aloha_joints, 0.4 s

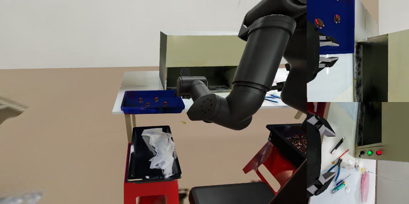R joints 32 -8 -2 -137 -6 46 5, 361 -226 107, 81 13 -58, 15 -99 -1, 107. L joints 25 23 11 -120 24 40 0, 400 344 67, 80 -3 -60, -3 -100 0, 40. Camera -414 577 495, 86 -6 -51, -7 -100 0
[0.429, 0.393, 0.199, -2.098, 0.413, 0.694, -0.005, 0.37, 0.550, -0.140, -0.043, -2.390, -0.102, 0.798, 0.094, 1.00]

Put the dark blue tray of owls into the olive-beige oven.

[0.423, 0.379, 0.175, -2.065, 0.396, 0.664, 0.003, 0.25, 0.550, -0.140, -0.043, -2.390, -0.102, 0.798, 0.094, 1.00]
